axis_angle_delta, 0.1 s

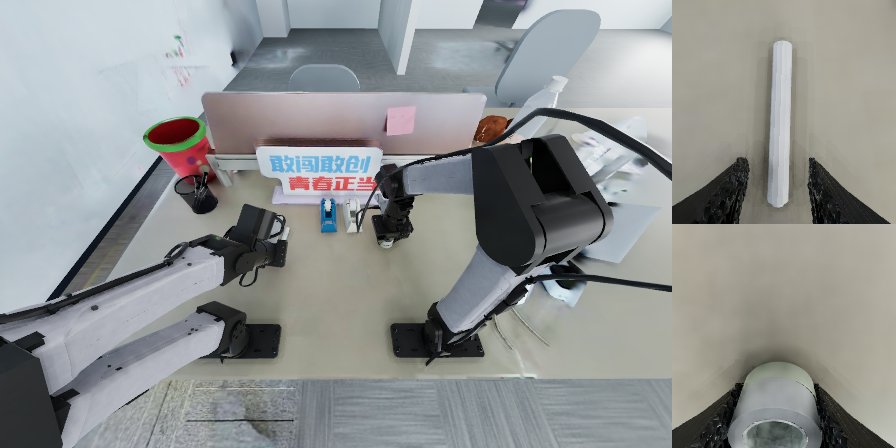R 272 -155 14, -1 0 -100, 12 -99 0, 44. L 226 168 33, 51 -6 -86, -13 -99 -1, 41. Camera -61 2 567, 58 0 -81, 0 -100 0

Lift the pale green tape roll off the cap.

right position: 0.0 0.0 1.2; rotation: 0.25 -0.97 0.00 0.1; gripper: 4.0
left position: 0.0 0.0 0.0; gripper: 4.0
